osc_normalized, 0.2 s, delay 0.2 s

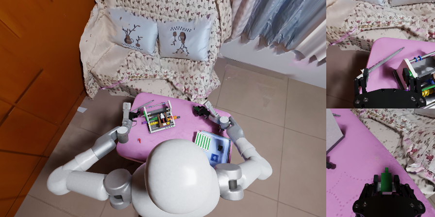R 509 -261 57, 67 54 -50, 62 -78 0, 32. L 468 230 220, 81 -11 -58, -14 -99 -1, 69. Camera 46 33 1262, 37 -1 -93, -7 -100 -2

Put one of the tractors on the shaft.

[0.013, 0.008, -0.014, 0.000, 0.000, 0.000, 0.09, 0.000, 0.000, 0.000, 0.000, 0.000, 0.000, -1.00]
